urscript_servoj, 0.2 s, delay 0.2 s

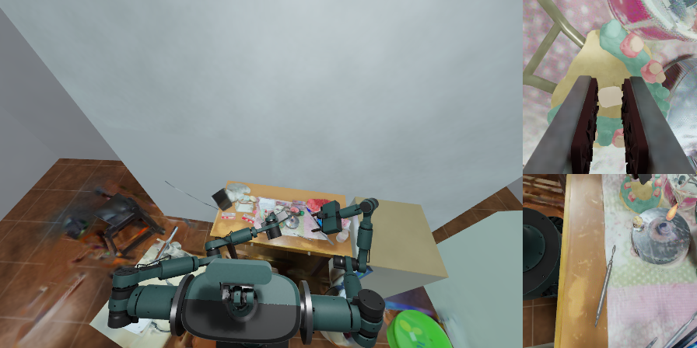R joints 145 -79 89 82 -121 122 -53, 411 -310 195, 6 64 -77, 99 -11 -1, 81. L joints -123 -135 150 -42 8 77 -102, 476 -129 51, 39 -18 -90, 43 -83 35, 9. Camera -73 -63 1177, 63 4 -78, 6 -100 0
servoj([2.5288, -1.3795, 1.5550, 1.4263, -2.1168, 2.1206, -0.9194]) # right
rq_move(16) # right
servoj([-2.1422, -2.3577, 2.6253, -0.7317, 0.1461, 1.3402, -1.7731]) # left
rq_move(227) # left

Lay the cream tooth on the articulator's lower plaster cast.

rq_move(21) # right
servoj([-2.1369, -2.3896, 2.5618, -0.6809, 0.2062, 1.3119, -1.7552]) # left
rq_move(255) # left
